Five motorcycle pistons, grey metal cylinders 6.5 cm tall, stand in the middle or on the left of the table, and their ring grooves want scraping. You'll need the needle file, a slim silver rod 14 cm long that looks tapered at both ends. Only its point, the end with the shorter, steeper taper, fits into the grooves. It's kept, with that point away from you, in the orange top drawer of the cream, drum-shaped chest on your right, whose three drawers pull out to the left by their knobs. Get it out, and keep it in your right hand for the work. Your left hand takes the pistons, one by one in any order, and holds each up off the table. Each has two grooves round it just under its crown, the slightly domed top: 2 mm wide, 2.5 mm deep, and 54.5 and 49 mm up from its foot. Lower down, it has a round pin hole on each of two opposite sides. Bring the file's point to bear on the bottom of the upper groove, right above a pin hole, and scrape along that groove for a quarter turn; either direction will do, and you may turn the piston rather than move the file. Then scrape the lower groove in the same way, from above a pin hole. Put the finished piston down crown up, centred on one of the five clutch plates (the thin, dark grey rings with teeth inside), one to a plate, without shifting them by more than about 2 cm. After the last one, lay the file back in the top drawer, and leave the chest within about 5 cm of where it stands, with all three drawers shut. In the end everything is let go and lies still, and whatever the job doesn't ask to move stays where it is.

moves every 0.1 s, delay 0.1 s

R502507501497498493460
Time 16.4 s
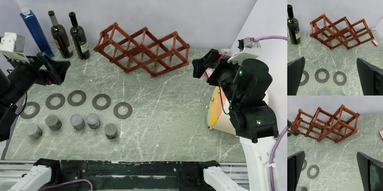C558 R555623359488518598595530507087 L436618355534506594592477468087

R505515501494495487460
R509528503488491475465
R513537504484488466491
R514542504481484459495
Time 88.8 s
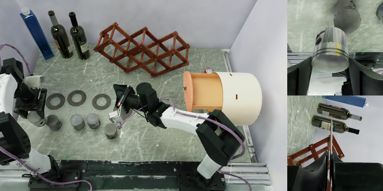C558 R473683371413526541472404501002 L395699346503600507600497494059

L551491519515554495490
L551491520516554495490
L552490521516555495490
L552490522516555494490
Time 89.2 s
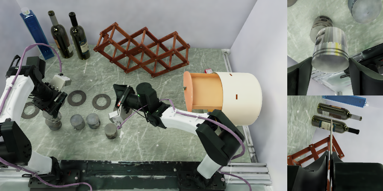C558 R473683371413526541472404501002 L410699350512599511582496443059

L553490522516555494490
R491500505501499499499 L553490523516555493490
R481500509503499499499 L554489524516556493490
R475500512505498498499 L553489524515554493490
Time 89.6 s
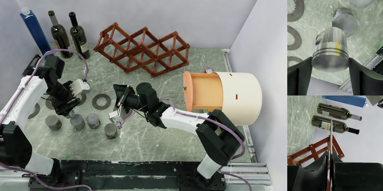C558 R473684371413526541472404501002 L425698354522597512540502408059

R470497514506498498499 L552489526515552492490
R478491511507499499499 L547485527513542492490
R483487506506499500499 L542481526512533492490
R488488502505499500499 L536475524509521493490
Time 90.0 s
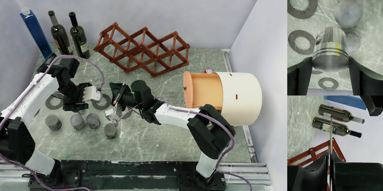C558 R468686375413528541469405500002 L437698359529595507494509401059

R490490502504499500499 L533473521507512494490
R490490502504499500499 L527476515504506494490
R490490502504500500499 L523481510502503495490
R491492502 L516486504501501495490
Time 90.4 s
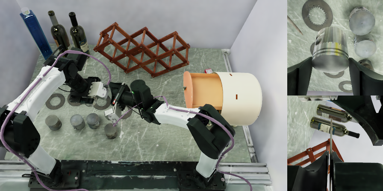C558 R467685375413527541470405497002 L445694366532594509480515403059

R495498501 L512489501500501495490
R499503501 L510489501501500495490
R501504501 L510489501501500495490
R501503501 L510488502501500495490
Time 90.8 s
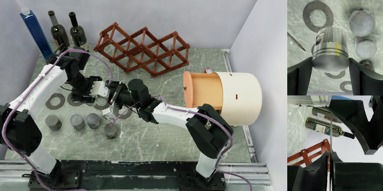C558 R465683375412525541470405495002 L446693366532595507479514403059

R501502500 L510488502502500495490
L509490502502500495490
L507494500501499496490
L504496500
